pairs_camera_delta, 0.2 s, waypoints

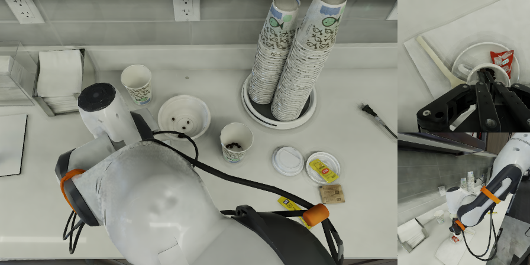R -175 89 889, 2 46 89, -96 -24 15, 7. Camera 893, -1 -45 -89

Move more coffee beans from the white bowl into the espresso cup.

position x=-6 y=-11 z=+5 rotation rx=+1.0 ry=-0.5 rz=-0.1 grip=-7
